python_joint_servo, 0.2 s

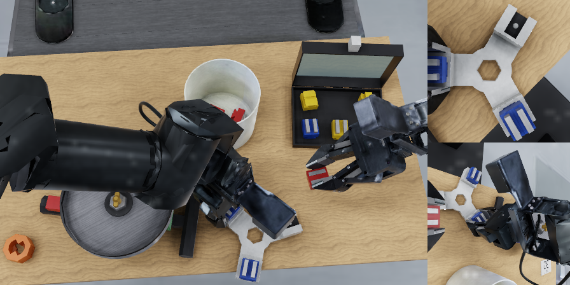R joints -17 -53 35 -96 -12 5 70, 366 -198 155, -12 72 -68, 99 12 -5, 28. L joints -75 2 -125 -75 20 21 -43, 352 -56 32, -12 -12 -99, -69 72 0, 40. Camera 121 -14 895, 39 -3 -92, -7 -100 0
right.servo_j([-0.291, -0.932, 0.607, -1.668, -0.213, 0.089, 1.227])
right.gripper.move(0.028)
left.servo_j([-1.309, 0.039, -2.179, -1.306, 0.347, 0.366, -0.757])
left.gripper.move(0.040)

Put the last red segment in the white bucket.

right.servo_j([-0.376, -0.931, 0.620, -1.852, -0.170, 0.390, 1.199])
right.gripper.move(0.000)
left.gripper.move(0.000)
